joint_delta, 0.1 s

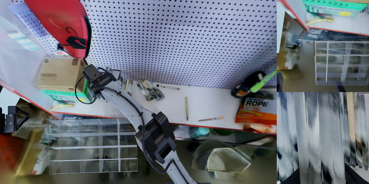R joints 40 141 133 -63 20 49, 461 78 89, 45 -7 -89, -21 -98 -3, 43. L joints 34 84 103 -87 15 31, 266 358 297, 45 -1 -89, 0 -100 1, 98. Camera 108 -30 706, 48 -2 -88, -5 -100 0

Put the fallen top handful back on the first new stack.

R503501492482508511457
